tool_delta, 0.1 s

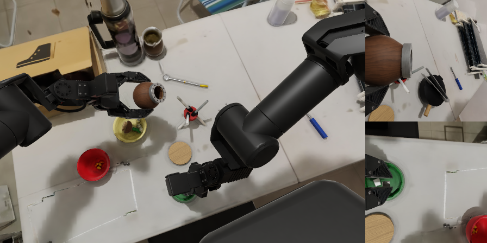R 2 770 55, -41 91 -10, -26 -1 96, 16. L -93 650 290, 76 60 24, 10 26 -96, 80. Camera 862, 0 95 31, 100 0 0

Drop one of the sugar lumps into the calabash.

R506512482496502505484 L499516506506507498459
